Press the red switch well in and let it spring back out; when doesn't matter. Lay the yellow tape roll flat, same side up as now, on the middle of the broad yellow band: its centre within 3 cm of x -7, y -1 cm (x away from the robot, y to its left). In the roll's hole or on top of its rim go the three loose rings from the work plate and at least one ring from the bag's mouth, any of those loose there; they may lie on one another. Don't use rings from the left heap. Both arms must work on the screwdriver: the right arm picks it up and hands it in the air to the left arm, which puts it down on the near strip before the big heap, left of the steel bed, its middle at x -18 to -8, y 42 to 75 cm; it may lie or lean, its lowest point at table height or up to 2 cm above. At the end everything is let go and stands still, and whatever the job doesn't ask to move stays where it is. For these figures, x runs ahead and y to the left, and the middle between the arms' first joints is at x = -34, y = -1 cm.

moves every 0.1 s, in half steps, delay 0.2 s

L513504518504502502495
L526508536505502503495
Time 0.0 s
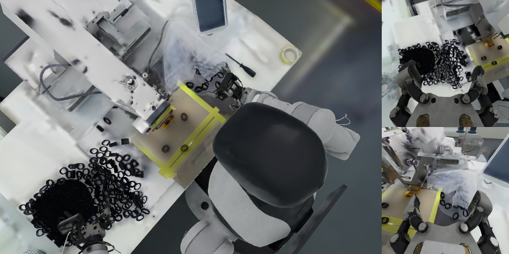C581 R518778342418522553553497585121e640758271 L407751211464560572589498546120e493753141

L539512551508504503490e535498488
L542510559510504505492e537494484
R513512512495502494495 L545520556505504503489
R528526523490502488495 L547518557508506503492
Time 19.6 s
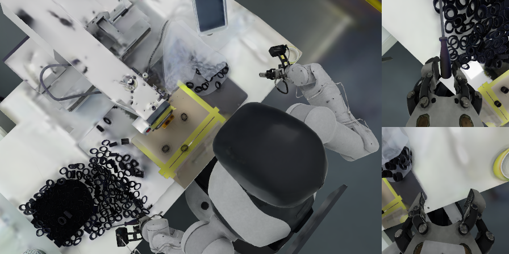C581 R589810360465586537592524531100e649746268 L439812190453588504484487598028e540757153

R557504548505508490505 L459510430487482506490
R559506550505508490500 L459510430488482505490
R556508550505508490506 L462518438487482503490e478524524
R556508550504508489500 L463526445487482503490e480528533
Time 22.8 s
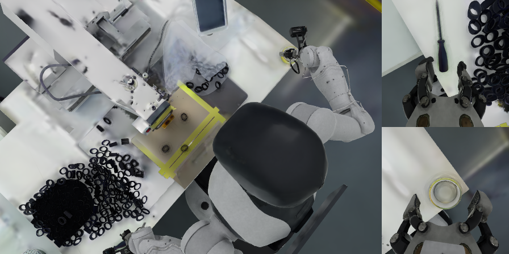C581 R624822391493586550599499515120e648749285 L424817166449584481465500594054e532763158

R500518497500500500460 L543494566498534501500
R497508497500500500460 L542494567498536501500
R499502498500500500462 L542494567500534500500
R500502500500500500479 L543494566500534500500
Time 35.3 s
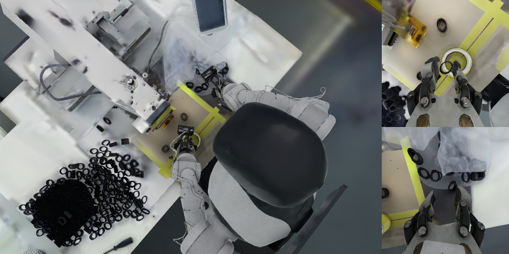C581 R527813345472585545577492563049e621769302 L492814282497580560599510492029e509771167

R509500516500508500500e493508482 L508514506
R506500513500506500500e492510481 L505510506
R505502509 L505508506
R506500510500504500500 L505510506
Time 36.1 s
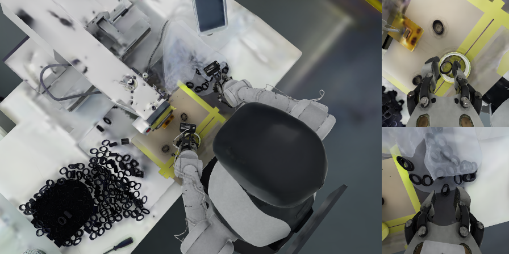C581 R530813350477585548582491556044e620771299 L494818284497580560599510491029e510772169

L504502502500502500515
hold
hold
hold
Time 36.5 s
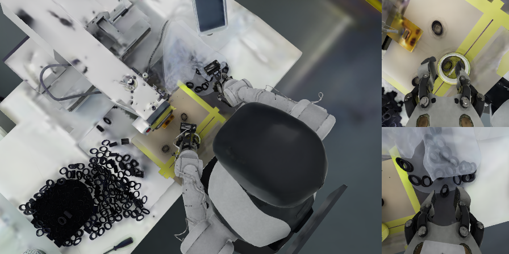C581 R530813351477585548583491555044e619772297 L494818285498580560599510491045e510772169

R497514500508500503500
R496528501515500505500
R501538492508500501500
R502534493
R500526497e491508471
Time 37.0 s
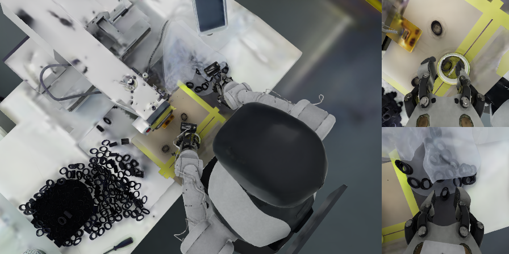C581 R529816352475581553583490555044e620772294 L494818285498580560599510490045e510772169

R500524497e491508468
R502516499500500500466
R501506502500500500466
R500502500500500500478
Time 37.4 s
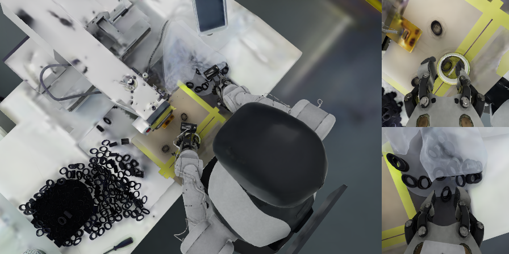C581 R529821351475580554583489555038e619773289 L494819285498580560599510490045e510772169

R499502498500500500487
R499484498500500500487
R499466498500500500487
R497452503e496502501
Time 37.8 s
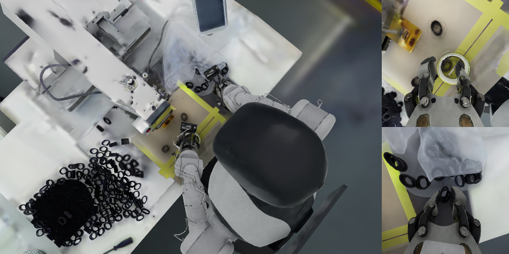C581 R530821351475581554583489555024e619773289 L494819285498580560599510490045e510772169

R498452504e494502500
R497472503
R497488503
R498496501
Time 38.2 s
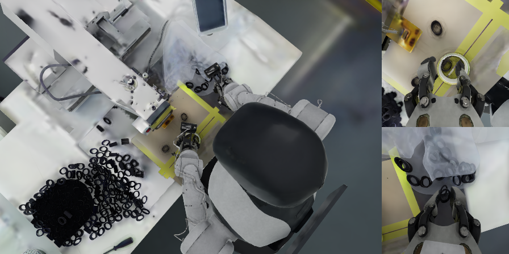C581 R530814351475581554583489555024e618773289 L494819285498580560599510490045e510772169

hold
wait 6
R490500479500490500490
R482502457500480500490
R475504437499472498490
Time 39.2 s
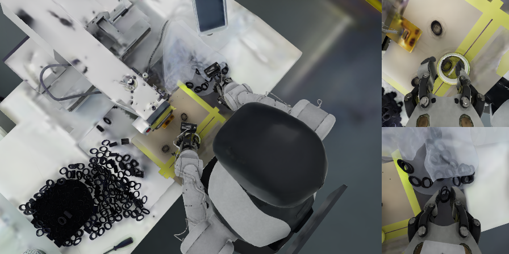C581 R529813351474580554582489556024e619773290 L494819285498580560599510490045e510772169

R473504431499470498490
R470504428498468501490
R472506427498468501490
R474506427499468498490
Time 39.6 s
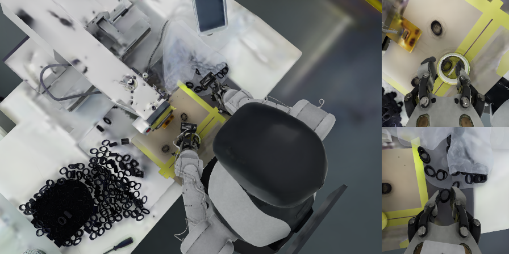C581 R524813341466580549572489568024e621772289 L494819285498580560599510490045e510772169

R472504427499468498490
R471502430500468500490 L491484492500496500500
R471502430500468500490 L483470483500492500500
R471502430500470500490 L464472467501488502500
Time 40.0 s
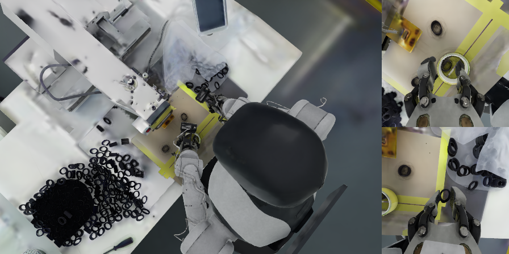C581 R517813325455580539553489584024e623771290 L494818285498580560599510490045e510772169

R470502431500470500490 L452484454501486502500
R470502431500468500490 L447492448500484500500
R471502433500468500490 L449492449500482500500
R473504431500468500490 L447492448501482502500
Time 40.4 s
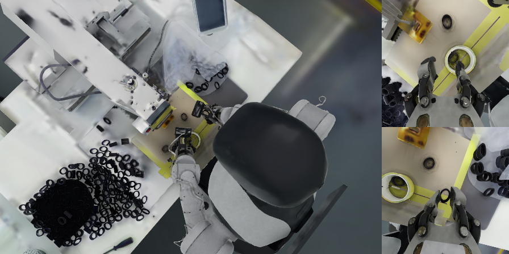C581 R511813311448580528533489594024e623771291 L488814278493580560599510498045e510770164

R473504431500468500490 L449492446501484502500
R473504431500470500490 L449492446501484502500
R470502431500470500490 L449490446501482502500
R470504431499468498490 L449492446501482502500
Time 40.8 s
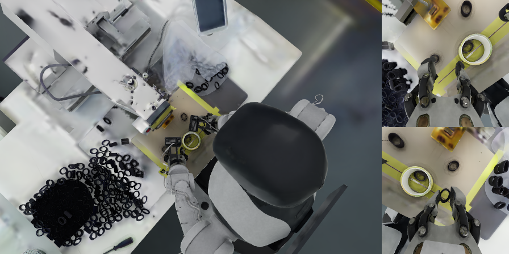C581 R506814297443580516511489599024e620772293 L478813268486579559599510510045e511767156

R472504437499472498490 L453492451501484502500
R482502457500482500490 L469496466500490500500
R486504465500486500490 L476496476500492500500
R487508466500486500490 L477494480501494502500
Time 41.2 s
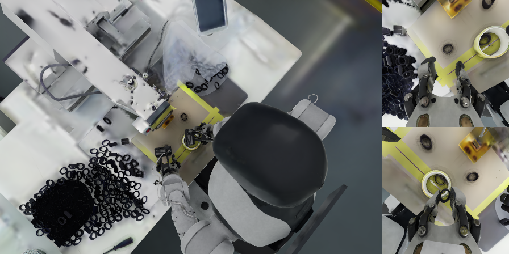C581 R500814286441581505493489599024e615774294 L469812260480579558597511520045e513763150

R487508466500486500490 L477494480501494502500
R491506474500488500490 L483496483500494500500
R493504482500492500490 L490496488
R497508487 L495496494
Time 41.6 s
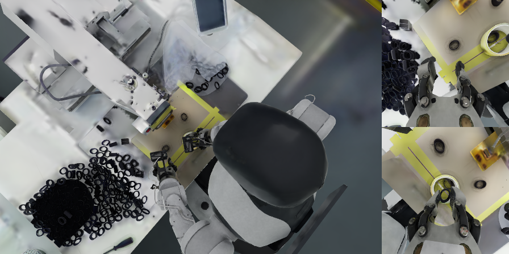C581 R498815278441580498482489598024e612775294 L465811255477579557596511524045e513761147

R498512489499498498490 L497498497
R498514491
R498512494
R499512493500498500490
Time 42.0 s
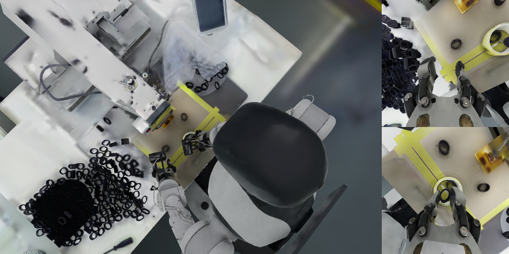C581 R497816276441580497480489597024e611775294 L464811255476579557596510525045e513761147

R499512493
R499512493
R500508494499498498524
R500506497500498500524
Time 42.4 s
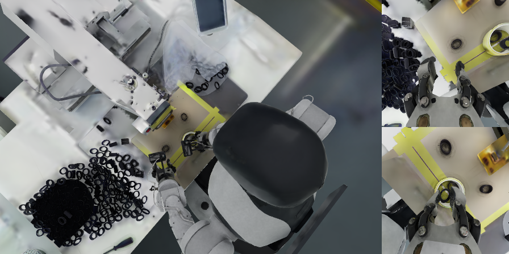C581 R496818275441580496479489597024e610776294 L464811254476579557596511525045e513761147

R502504499500500500518
R503504500
R503504497
R503504497
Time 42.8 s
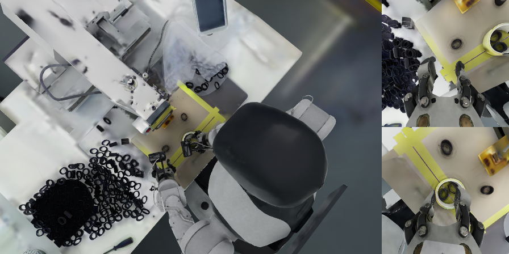C581 R496818275440580496478489597046e610776293 L464811254476579557596511526045e513761147

R502504499
hold
hold
hold
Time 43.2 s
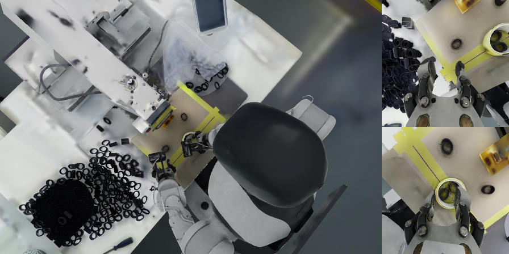C581 R496818275441581496478489597046e610776294 L464811254476579557596511526045e513761147

hold
R497482508500500503500
R494466518500498506500
R485470541502496514500
R478486561503496519500
R482500571503498519500 L502504517501508502500
